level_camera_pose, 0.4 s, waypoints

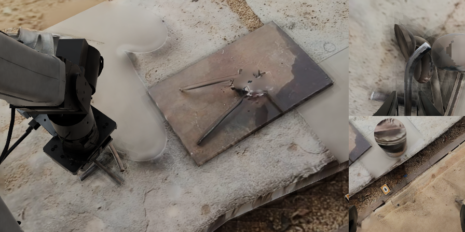R 316 306 224, 9 90 43, 98 -1 -19, 98. L -234 674 301, -16 99 6, 59 4 81, 21. Camera 701, -11 87 48, 99 13 0
R579577306509590543598499481098 L441668325484599506559504581021

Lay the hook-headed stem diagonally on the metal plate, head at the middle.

L440670326481598507559506581020
